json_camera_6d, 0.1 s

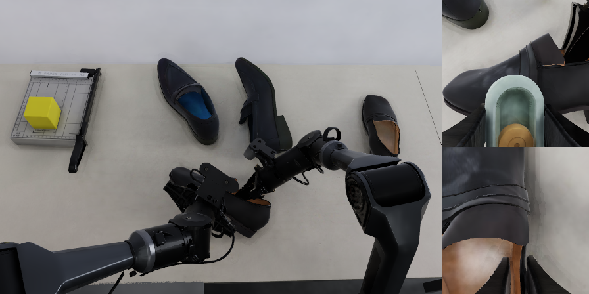R 51 117 867, -73 52 45, 36 -26 89, 13. L -36 112 764, 5 -12 99, 81 59 3, 42. Camera 859, 4 -47 -88
{"right": {"position": [0.051, 0.117, 0.867], "rotation": [-0.581, -0.814, -0.002, 0.364, -0.262, 0.894], "gripper": 0.013}, "left": {"position": [-0.036, 0.112, 0.764], "rotation": [0.588, -0.798, -0.131, 0.807, 0.590, 0.030], "gripper": 0.042}}

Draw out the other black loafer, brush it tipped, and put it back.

{"right": {"position": [0.051, 0.117, 0.867], "rotation": [-0.581, -0.814, -0.002, 0.364, -0.262, 0.894], "gripper": 0.000}, "left": {"position": [-0.002, 0.129, 0.757], "rotation": [0.634, -0.750, -0.187, 0.771, 0.633, 0.073], "gripper": 0.000}}
